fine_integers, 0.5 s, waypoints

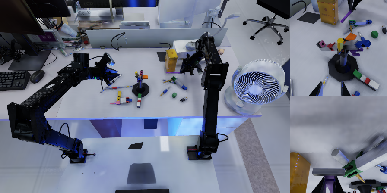R 488 -264 61, 0 50 -87, -100 5 3, 10. L 353 114 212, 42 -76 -50, -88 -48 0, 20. Camera -195 -25 835, 54 0 -84, -3 -100 -1
48781,-26361,6132,-18818,19872,5331,955,35313,11399,21248,20282,-11965,11657,2048

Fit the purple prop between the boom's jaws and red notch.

34491,-32585,5682,-23838,15334,6030,0,35308,11389,21274,20304,-11958,11664,2116
